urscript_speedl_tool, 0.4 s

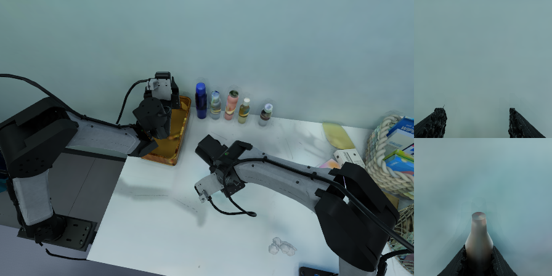R 59 695 230, 0 99 13, -51 -11 85, 17. L -136 517 507, -2 -3 100, 100 5 3, 51. Camera 710, 0 87 50, 100 0 0

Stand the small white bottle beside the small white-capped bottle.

speedl(in_tool([-0.046, 0.014, -0.032, -0.33, 0.06, 0.39]), a=5) # right
rq_move(255) # right
speedl(in_tool([0.000, 0.000, 0.000, 0.00, 0.00, 0.00]), a=5) # left
rq_move(116) # left
